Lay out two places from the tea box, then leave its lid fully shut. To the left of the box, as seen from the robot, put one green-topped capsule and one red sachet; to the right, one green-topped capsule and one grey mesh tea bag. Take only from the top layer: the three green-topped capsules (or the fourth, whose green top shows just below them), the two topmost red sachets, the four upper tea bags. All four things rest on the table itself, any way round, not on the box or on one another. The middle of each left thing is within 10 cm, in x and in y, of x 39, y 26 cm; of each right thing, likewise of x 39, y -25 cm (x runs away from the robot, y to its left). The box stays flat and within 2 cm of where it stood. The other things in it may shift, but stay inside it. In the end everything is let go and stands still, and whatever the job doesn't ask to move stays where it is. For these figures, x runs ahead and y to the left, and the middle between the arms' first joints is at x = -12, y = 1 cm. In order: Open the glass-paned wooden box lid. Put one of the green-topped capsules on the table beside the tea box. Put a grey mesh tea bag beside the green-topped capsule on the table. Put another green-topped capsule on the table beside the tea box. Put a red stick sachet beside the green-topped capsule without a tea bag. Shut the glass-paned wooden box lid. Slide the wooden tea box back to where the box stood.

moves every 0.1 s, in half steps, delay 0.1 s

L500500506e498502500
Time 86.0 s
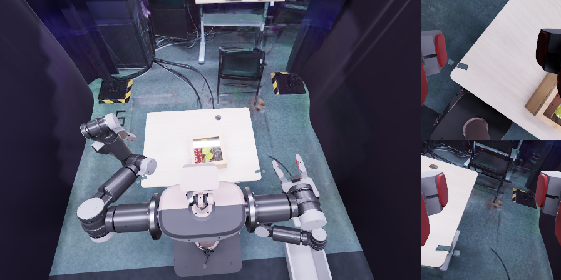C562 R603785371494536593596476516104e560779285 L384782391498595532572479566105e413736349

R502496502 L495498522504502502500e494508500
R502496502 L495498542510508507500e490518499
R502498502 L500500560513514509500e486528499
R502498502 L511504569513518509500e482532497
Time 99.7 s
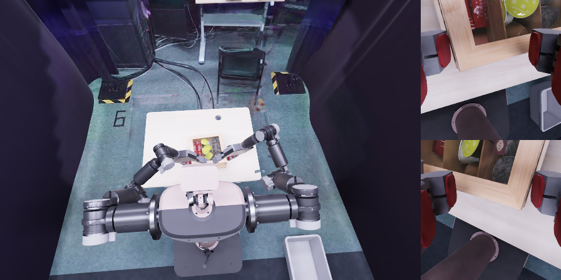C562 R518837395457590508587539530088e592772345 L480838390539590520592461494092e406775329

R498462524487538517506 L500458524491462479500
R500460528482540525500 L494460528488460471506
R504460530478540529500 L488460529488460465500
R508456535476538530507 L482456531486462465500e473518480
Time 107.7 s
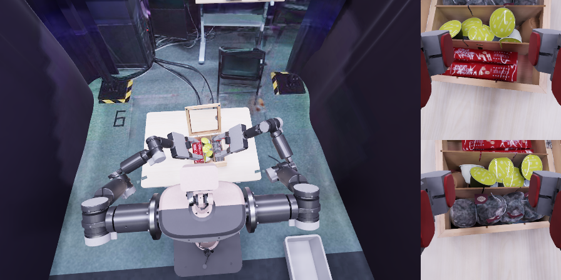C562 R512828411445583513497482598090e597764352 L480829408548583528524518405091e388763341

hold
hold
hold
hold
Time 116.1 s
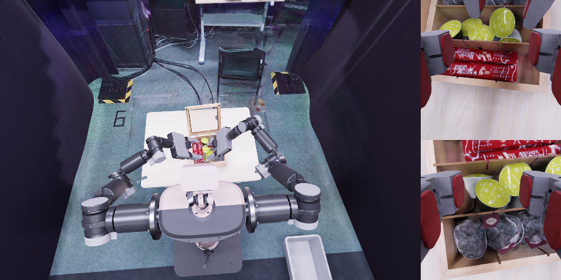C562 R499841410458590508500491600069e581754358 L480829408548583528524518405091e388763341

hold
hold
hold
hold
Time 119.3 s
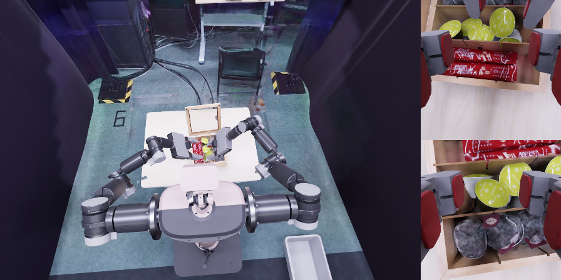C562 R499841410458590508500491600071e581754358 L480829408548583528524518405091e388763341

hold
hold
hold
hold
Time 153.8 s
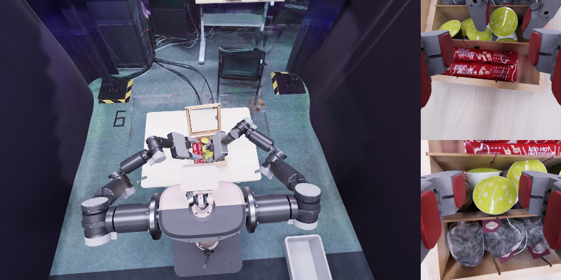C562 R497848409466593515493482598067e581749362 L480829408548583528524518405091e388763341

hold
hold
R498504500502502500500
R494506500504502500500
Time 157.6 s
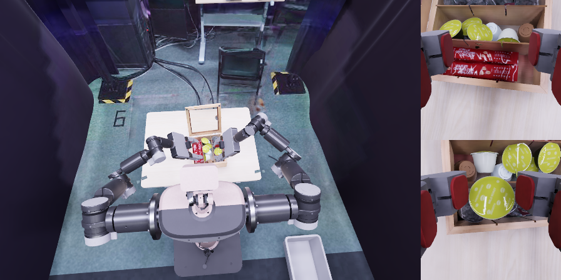C562 R514833407461591514494482598048e601751360 L480829408548583528524518405091e388763341

R626502504489502517500e591528452
R606518505491504513500e563528454
R584532502491504511500
R552554499493502508500
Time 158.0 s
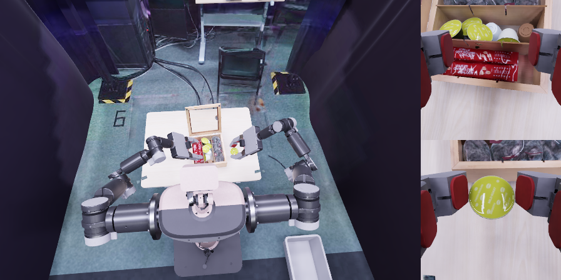C562 R539836408452587508496489599048e619757352 L480829408548583528524518405091e388763341

R526570502
R510572497
R502568496
R500550498
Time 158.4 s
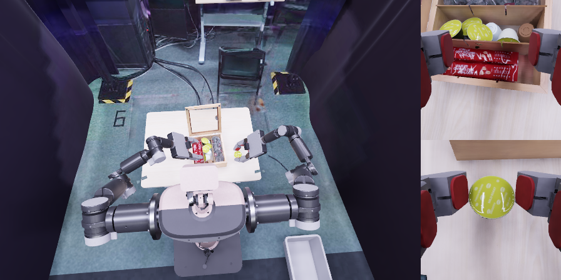C562 R544851408450586506497491600048e620761348 L480829408548583528524518405091e388763341

R498532498
R498514500
R500504500
hold
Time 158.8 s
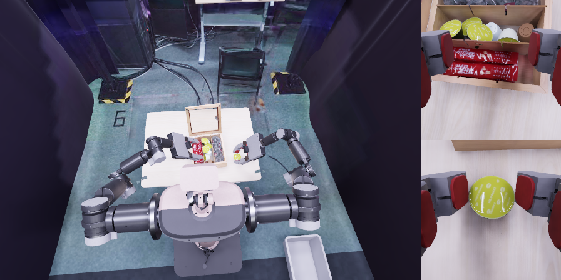C562 R544856407450586506497492600048e618763347 L480829408548583528524518405091e388763341

hold
R500504500
R500510500
R500506500
hold
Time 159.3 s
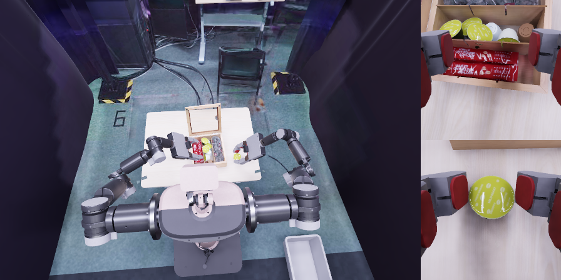C562 R544856408449586506497491600048e618763347 L480829408548583528524518405091e388763341

hold
hold
R500500500500500500523
R500500500500500500523
R500500500500500500507
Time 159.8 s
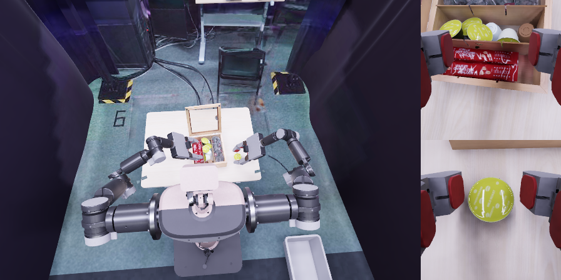C562 R544856408449586506497491600066e618763347 L480829408548583528524518405091e388763341

hold
R504476500
R508452499
R504440502
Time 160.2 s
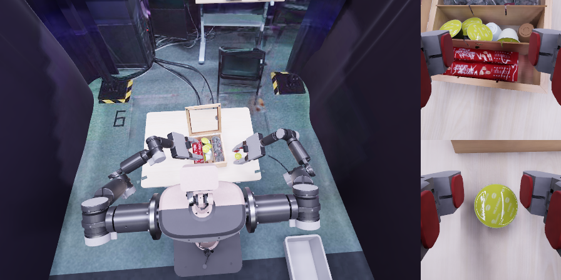C562 R543854407449586506497491600069e618762348 L480829408548583528524518405091e388763341

R500438506
R481434511
R467430514
R447450517505498490500
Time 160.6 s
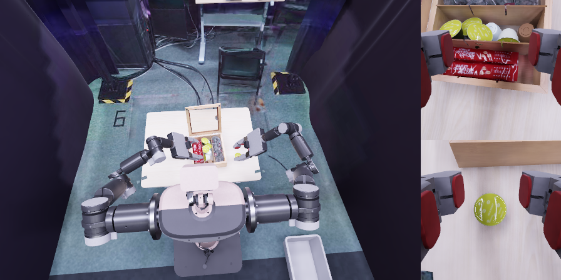C562 R543841408450586506497492600068e619758350 L480829408548583528524518405091e388763341

R431472517507496482500
R415494516511496479500e409482542
R407510516514496473500e385480538
R397514513512494471500
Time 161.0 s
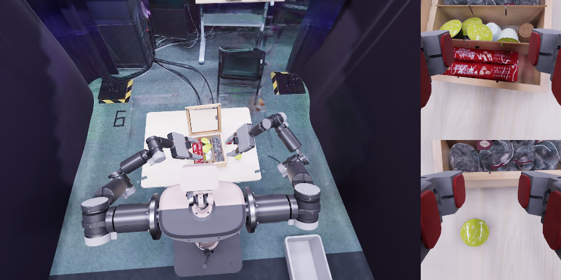C562 R528837412462592511495486599067e605752359 L480829408548583528524518405091e388763341

R399514515512494471500
R439506508507496484500
R478498499
hold
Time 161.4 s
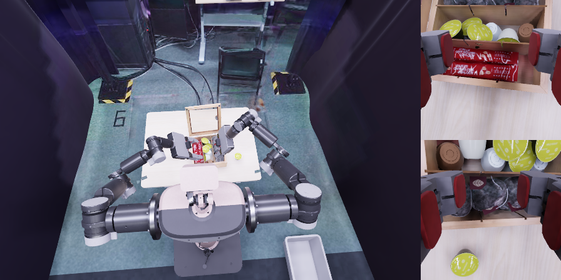C562 R511839414476596515489481598068e583745363 L480829408548583528524518405091e388763341

hold
hold
hold
hold
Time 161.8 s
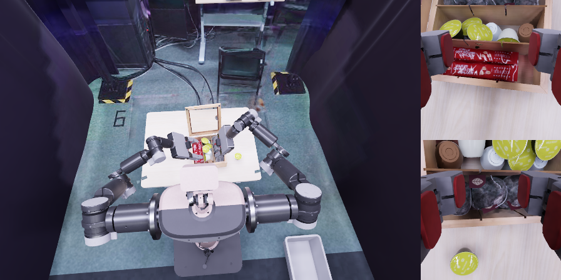C562 R511839414476596515489482598069e583745363 L480829408548583528524518405091e388763341

hold
hold
hold
hold
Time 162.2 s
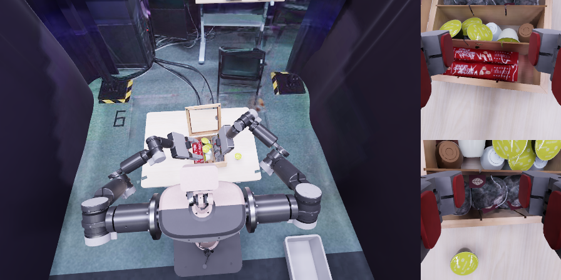C562 R511839414476596515489482598069e583745363 L480829408548583528524518405091e388763341

hold
hold
hold
hold
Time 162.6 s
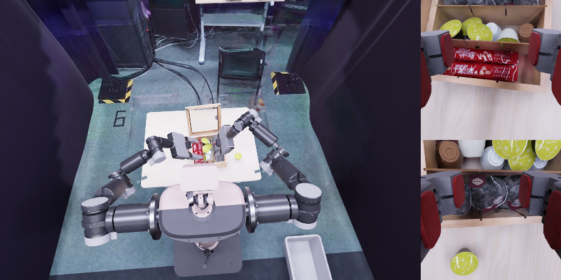C562 R511839414476596515489482598069e583745363 L480829408548583528524518405091e388763341

hold
hold
hold
hold
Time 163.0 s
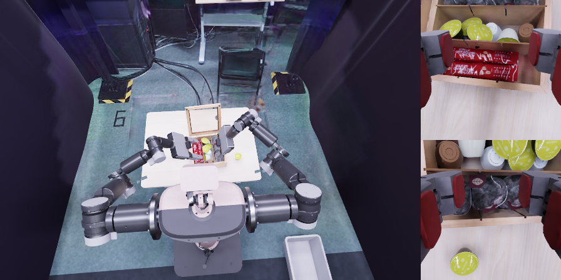C562 R511839414476596515489482598067e583745363 L480829408548583528524518405091e388763341

hold
hold
hold
hold
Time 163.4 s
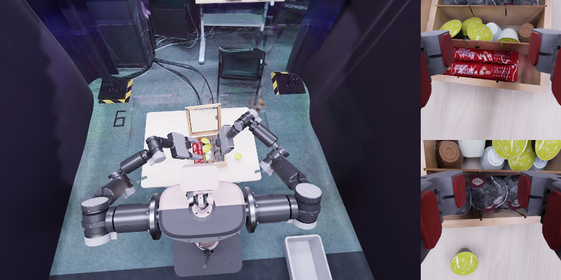C562 R511839414476596515489482598067e583745363 L480829408548583528524518405091e388763341

hold
hold
hold
hold
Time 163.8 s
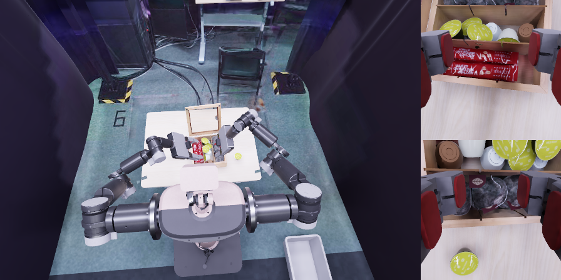C562 R511839414476596515489482598068e583745363 L480829408548583528524518405091e388763341

hold
hold
hold
hold
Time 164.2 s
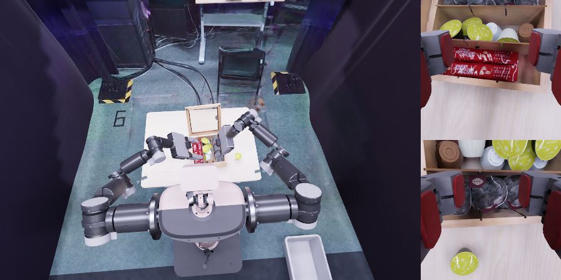C562 R511839414476596515489482598069e583745363 L480829408548583528524518405091e388763341

hold
hold
hold
hold
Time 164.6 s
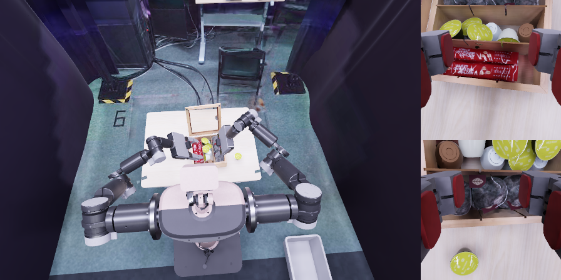C562 R511839414476596515489482598069e583745363 L480829408548583528524518405091e388763341

hold
hold
hold
hold
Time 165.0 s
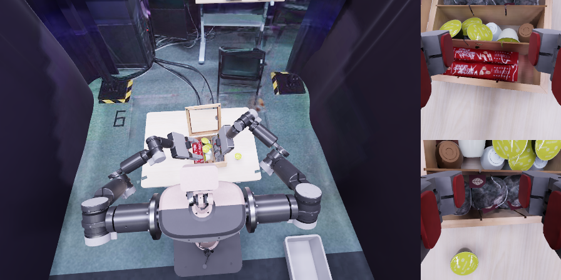C562 R511839414476596515489482598068e583745363 L480829408548583528524518405091e388763341

hold
hold
hold
hold
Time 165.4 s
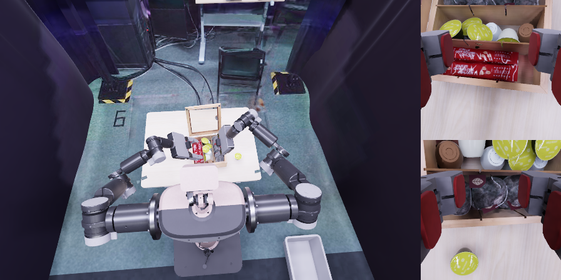C562 R511839414476596515489482598067e583745363 L480829408548583528524518405091e388763341

hold
hold
hold
hold
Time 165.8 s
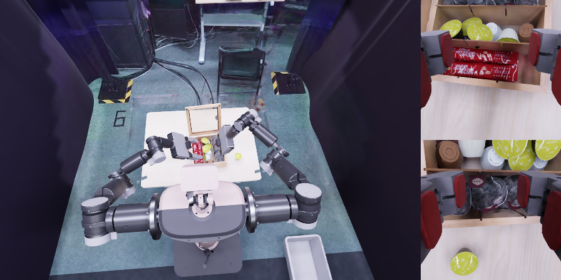C562 R511839414476596515489482598069e583745363 L480829408548583528524518405091e388763341

hold
hold
hold
hold
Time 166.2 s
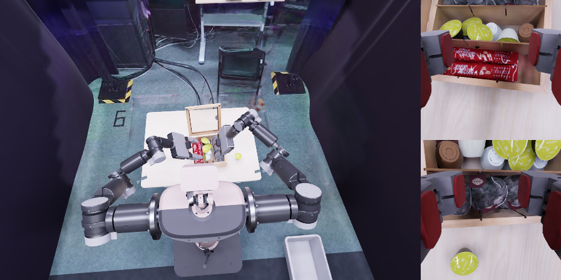C562 R511839414476596515489482598069e583745363 L480829408548583528524518405091e388763341

hold
hold
hold
hold
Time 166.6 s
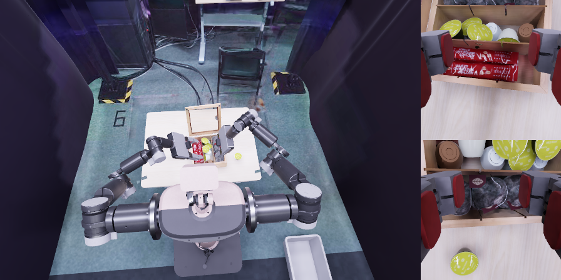C562 R511839414476596515489482598069e583745363 L480829408548583528524518405091e388763341

hold
hold
hold
hold
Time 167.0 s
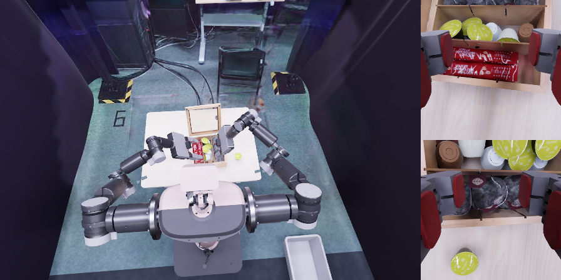C562 R511839414476596515489482598068e583745363 L480829408548583528524518405091e388763341

hold
hold
hold
hold
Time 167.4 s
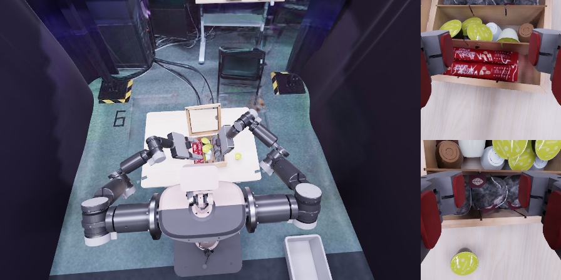C562 R511839414476596515489482598066e583745363 L480829408548583528524518405091e388763341

hold
hold
hold
hold
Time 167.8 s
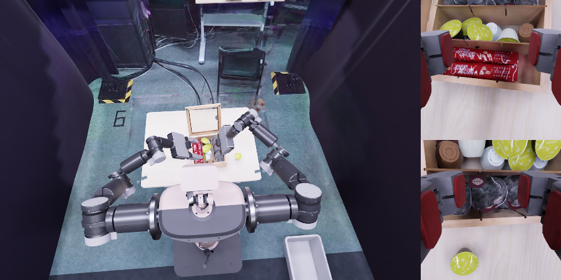C562 R511839414476596515489482598067e583745363 L480829408548583528524518405091e388763341

hold
hold
hold
hold
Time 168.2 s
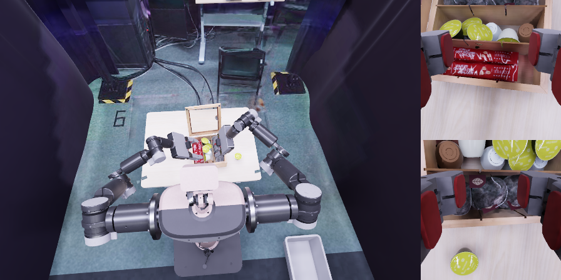C562 R511839414476596515489482598068e583745363 L480829408548583528524518405091e388763341

hold
hold
hold
hold
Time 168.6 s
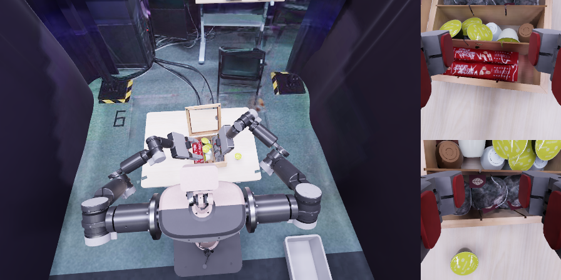C562 R511839414476596515489482598069e583745363 L480829408548583528524518405091e388763341

hold
hold
hold
hold
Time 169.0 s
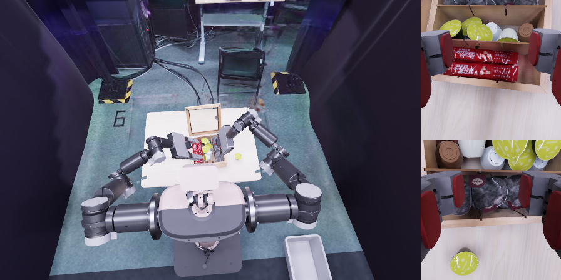C562 R511839414476596515489482598069e583745363 L480829408548583528524518405091e388763341

hold
hold
hold
hold
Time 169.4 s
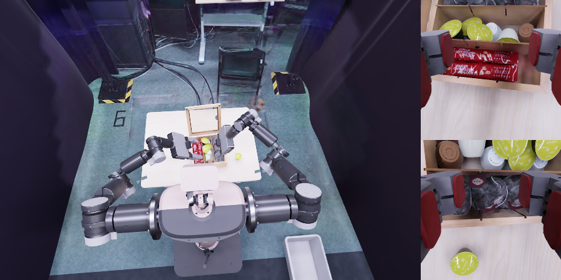C562 R511839414476596515489482598068e583745363 L480829408548583528524518405091e388763341

hold
hold
hold
hold
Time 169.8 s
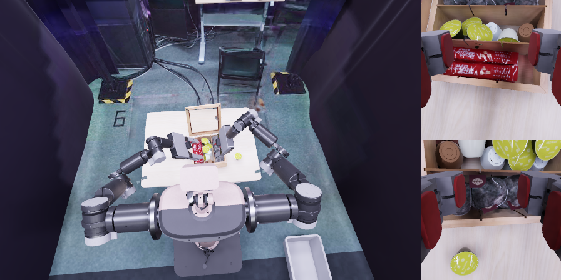C562 R511839414476596515489482598067e583745363 L480829408548583528524518405091e388763341

hold
hold
hold
hold
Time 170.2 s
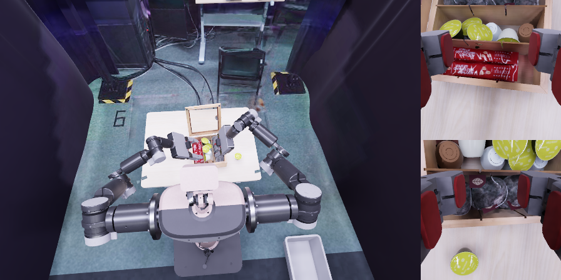C562 R511839414476596515489482598069e583745363 L480829408548583528524518405091e388763341

hold
hold
hold
hold
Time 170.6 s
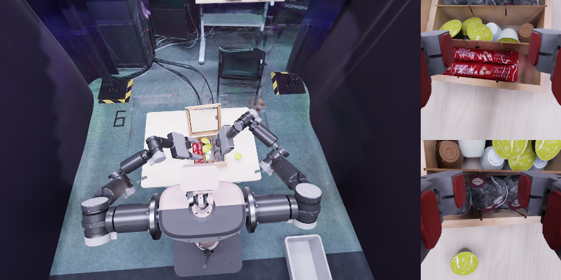C562 R511839414476596515489482598068e583745363 L480829408548583528524518405091e388763341

hold
hold
hold
hold
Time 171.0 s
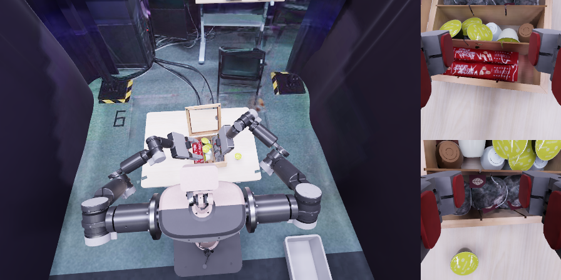C562 R511839414476596515489482598069e583745363 L480829408548583528524518405091e388763341

hold
hold
hold
hold
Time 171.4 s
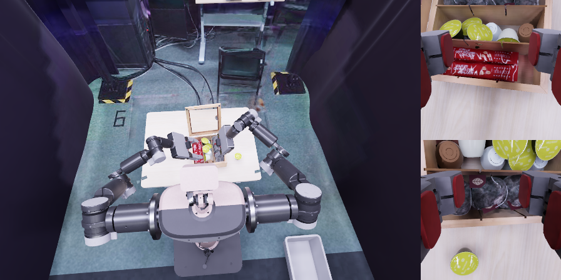C562 R511839414476596515489482598069e583745363 L480829408548583528524518405091e388763341

hold
hold
hold
hold
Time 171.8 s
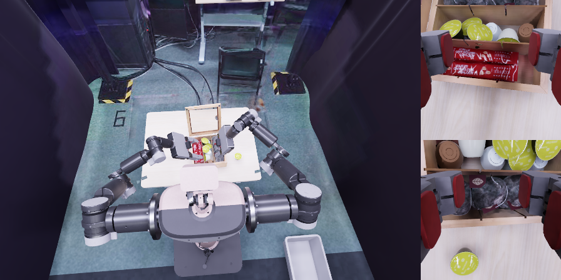C562 R511839414476596515489482598068e583745363 L480829408548583528524518405091e388763341

hold
hold
hold
hold
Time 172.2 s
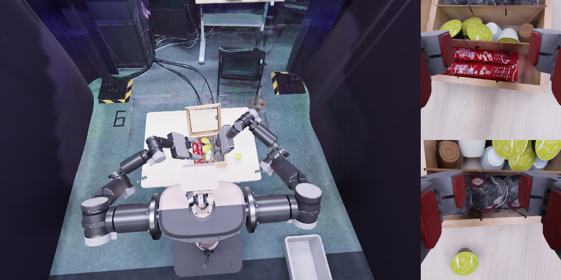C562 R511839414476596515489482598067e583745363 L480829408548583528524518405091e388763341

hold
hold
hold
hold
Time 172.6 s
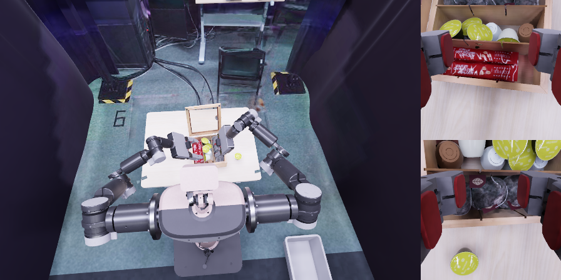C562 R511839414476596515489482598067e583745363 L480829408548583528524518405091e388763341

hold
hold
hold
R506526502500500500492
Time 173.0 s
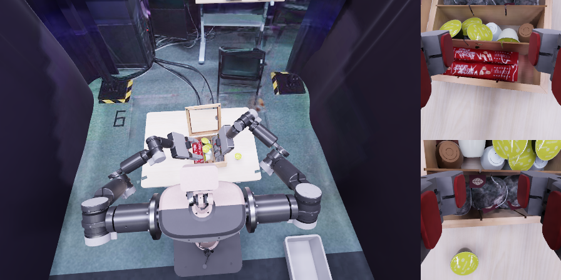C562 R511839414476596515489482598068e583745363 L480829408548583528524518405091e388763341

R514552505500500500488
R514552501
R508538501500502500505
R502526500
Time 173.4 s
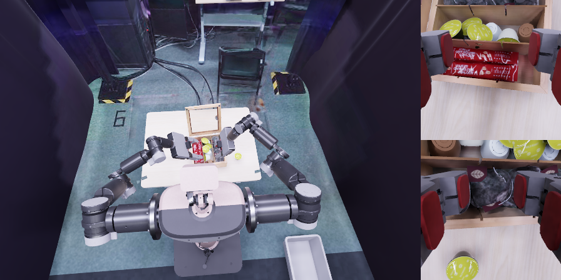C562 R513847414476596516489481598057e583748362 L480829408548583528524518405091e388763341

R502524500
R500522500500500500505
R500520498e500494504
R500522498e500494504
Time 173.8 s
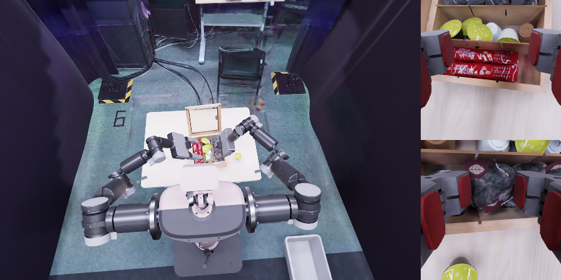C562 R513851415475595517490480598056e583749362 L480829408548583528524518405091e388763341

R502520500
R502512498
R502504498
hold
